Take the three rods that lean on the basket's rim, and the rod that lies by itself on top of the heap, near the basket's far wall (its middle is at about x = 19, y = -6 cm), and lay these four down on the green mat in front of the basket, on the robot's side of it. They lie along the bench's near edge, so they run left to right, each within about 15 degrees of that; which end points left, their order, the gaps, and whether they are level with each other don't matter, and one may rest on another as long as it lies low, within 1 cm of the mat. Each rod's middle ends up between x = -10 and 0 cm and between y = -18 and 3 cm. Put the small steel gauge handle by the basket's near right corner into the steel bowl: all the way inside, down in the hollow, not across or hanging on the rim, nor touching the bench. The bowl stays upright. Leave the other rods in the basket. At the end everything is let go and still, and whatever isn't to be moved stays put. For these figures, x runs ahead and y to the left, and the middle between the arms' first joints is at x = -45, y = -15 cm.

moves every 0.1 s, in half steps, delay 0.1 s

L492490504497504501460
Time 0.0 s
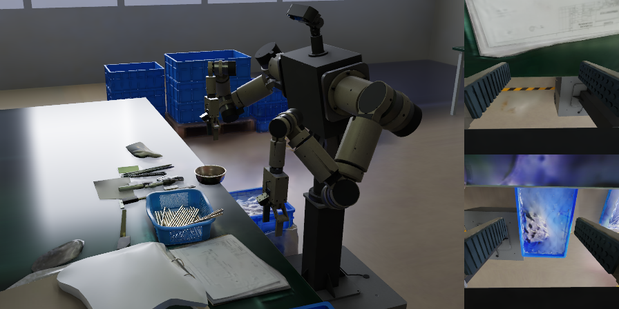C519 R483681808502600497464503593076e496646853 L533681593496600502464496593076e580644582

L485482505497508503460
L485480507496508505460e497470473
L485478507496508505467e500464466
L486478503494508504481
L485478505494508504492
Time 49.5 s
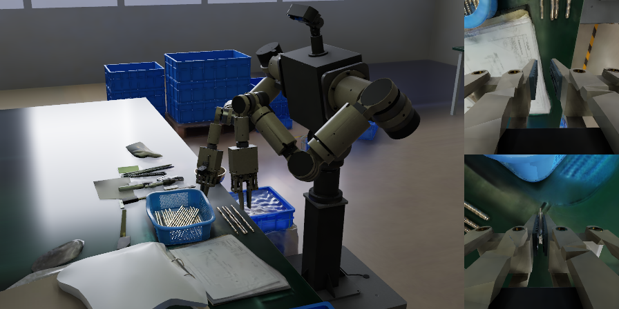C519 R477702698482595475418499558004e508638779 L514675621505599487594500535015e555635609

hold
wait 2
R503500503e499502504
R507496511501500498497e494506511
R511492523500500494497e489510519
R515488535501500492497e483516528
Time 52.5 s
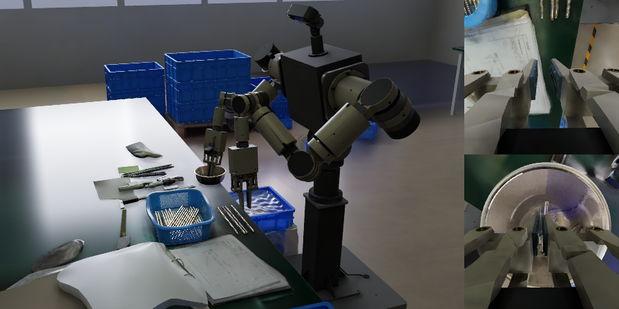C519 R482703749484597479419499558005e504658819 L514675621505599487594500535015e555635609

hold
hold
hold
R500500500500500500519
R500500500500500500519
R500500500500500500514
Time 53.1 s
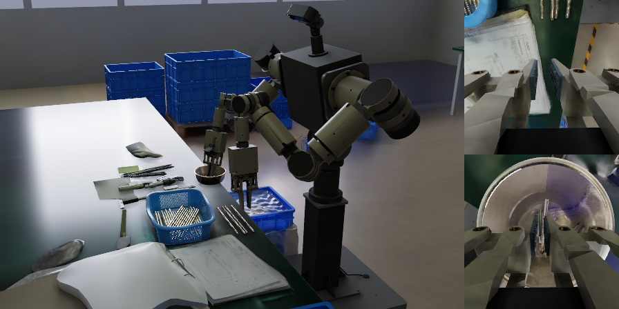C519 R482703749484597479419499558020e504658820 L514675621505599487594500535015e555635609

hold
hold
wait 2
R500494500
R500488500
R500492500
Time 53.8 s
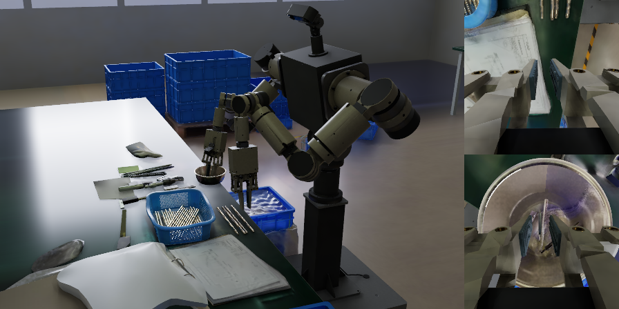C519 R482702749484597479419499558022e504658820 L514675621505599487594500535015e555635609

hold
hold
hold
R503484499e494496494
R511448498499500497500e485484477
R518414498e476472460
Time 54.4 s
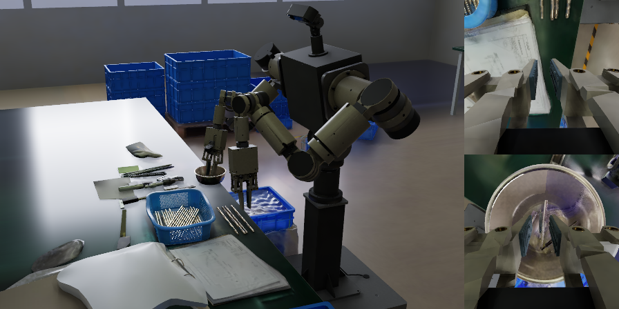C519 R483696750485597479419500558022e502656817 L514675621505599487594500535015e555635609

R518400502e473464452
R515410505e476466455
R509442505499498502500e485476471
R502478501e494490487
R500496500
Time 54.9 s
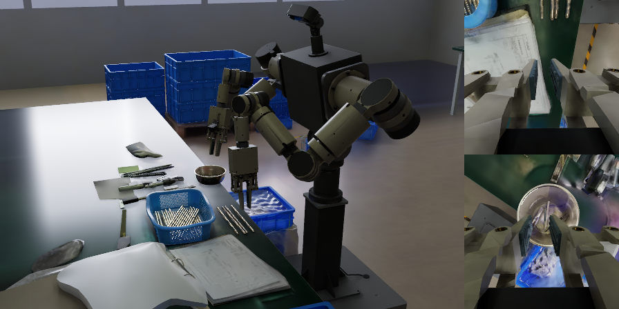C519 R486678751485597479418500558022e498650809 L514675621505599487594500535015e555635609

hold
hold
hold
hold
hold
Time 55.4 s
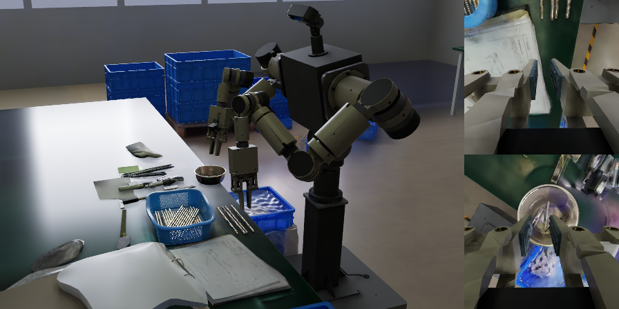C519 R487678751485597479418500558022e498650808 L514675621505599487594500535015e555635609

hold
hold
hold
hold
hold
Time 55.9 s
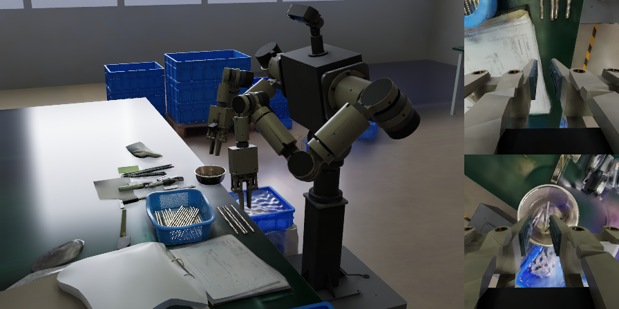C519 R487678751485597479418500558022e498650808 L514675621505599487594500535015e555635609

hold
hold
hold
hold
hold
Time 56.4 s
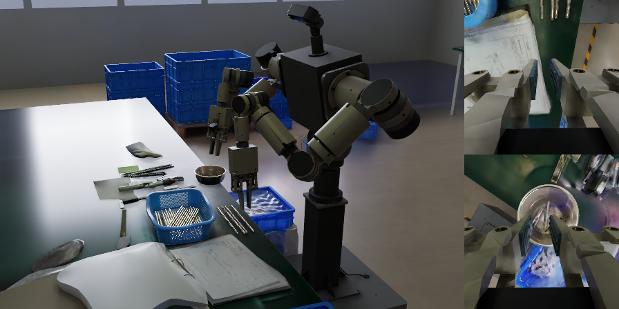C519 R487678751485597479418500558022e498650808 L514675621505599487594500535015e555635609

done
